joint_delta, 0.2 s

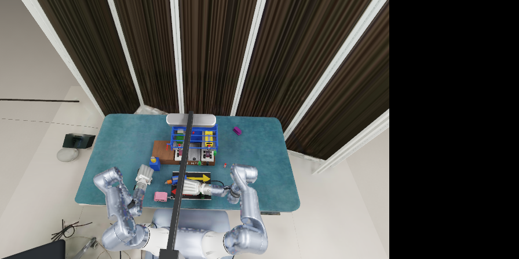R joints 86 -91 -24 -92 -77 63 -39, 300 8 59, 0 0 -100, -2 100 0, 77, tips -27 81 124, -39 145 135, -34 77 77, -48 82 64, -65 80 58. L joints -61 -86 17 -118 21 99 60, 354 292 65, 5 25 -97, 97 -23 0, 54, tips -4 91 126, 11 134 149, 13 82 72, 32 78 72, 49 80 66. Camera -93 -35 1273, 56 3 -82, 5 -100 0

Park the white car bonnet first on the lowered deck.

R500506500492496505497507t500500500i500500500 L498463489534490498507508t500501499i500500500
